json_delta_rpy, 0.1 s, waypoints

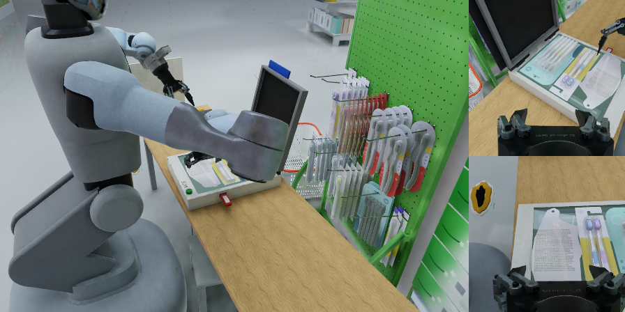R 313 38 543, 3 58 -82, 100 -6 0, 98. L 364 308 640, 35 -57 -74, -85 -53 0, 76. Camera -36 -909 1229, 38 75 -54, 89 -45 0

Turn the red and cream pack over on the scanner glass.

{"right": {"position": {"x": 0.1, "y": 1.2, "z": -11.0}, "rotation": {"roll": 0.3, "pitch": 0.1, "yaw": -0.1}}, "left": {"position": {"x": 0.0, "y": -0.2, "z": 0.1}, "rotation": {"roll": 0.1, "pitch": 0.0, "yaw": 0.0}}}
